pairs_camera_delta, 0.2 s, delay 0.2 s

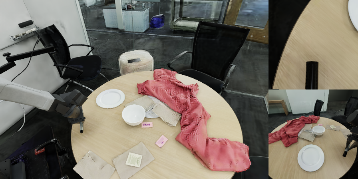R -286 176 835, -5 24 97, 96 -25 12, 14. Camera 689, -8 -77 -63

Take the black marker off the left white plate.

position x=-13 y=+29 z=+13 rotation rx=-2.9 ry=-3.9 rz=-1.1 grip=-14
